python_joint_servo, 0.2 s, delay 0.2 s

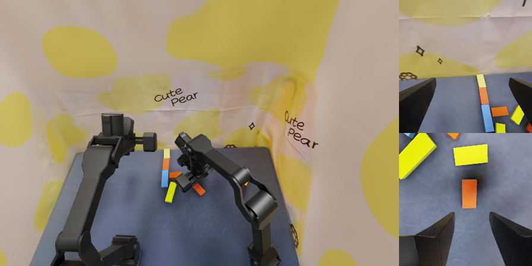R joints 40 109 90 -71 0 -3, 275 0 107, 1 0 -100, 68 -73 1, 40. L joints 0 69 73 -45 0 -1, 344 231 288, 76 1 -65, 1 -100 0, 86. Camera -98 -28 877, 63 4 -78, 5 -100 -1
right.servo_j([0.703, 1.910, 1.578, -1.235, 0.007, -0.045])
right.gripper.move(0.040)
left.servo_j([0.000, 1.196, 1.278, -0.791, -0.001, -0.009])
left.gripper.move(0.086)

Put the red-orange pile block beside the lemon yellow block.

finish()
